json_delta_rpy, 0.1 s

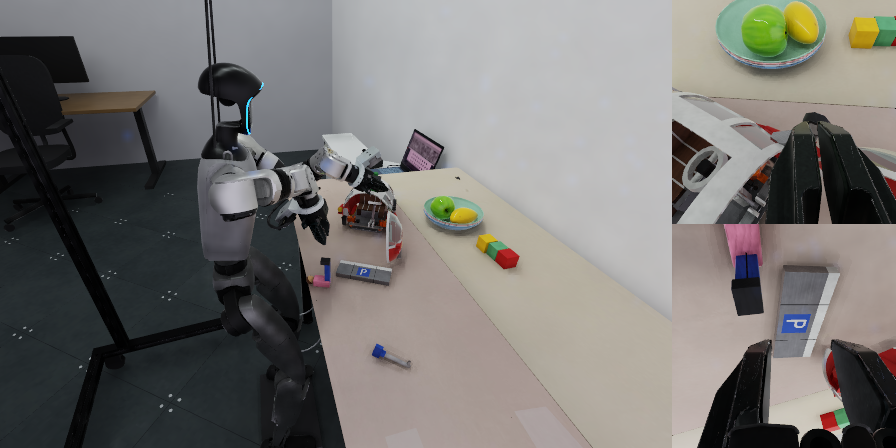R 199 -179 130, 33 -1 -95, 38 92 12, 31. L 399 -39 172, 88 2 -48, 4 -100 4, 4. Camera 69 -845 587, 20 83 -53, 97 -23 0

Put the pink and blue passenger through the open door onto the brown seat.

{"right": {"position": {"x": -2.9, "y": -2.9, "z": -2.2}, "rotation": {"roll": -0.9, "pitch": 0.9, "yaw": 0.2}, "grip": 0.38}}
